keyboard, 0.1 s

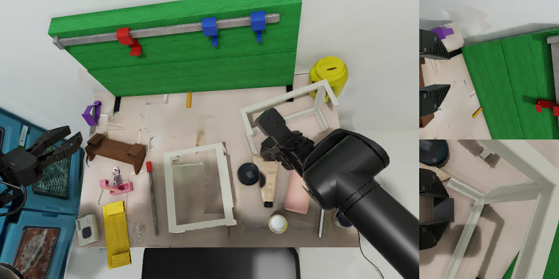R 9 806 251, -32 87 38, 76 0 65, 36. L -520 649 268, 38 56 74, 89 0 -46, 40. Camera 829, -20 93 32, 98 21 0

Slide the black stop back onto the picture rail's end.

R> r4 w1 x36
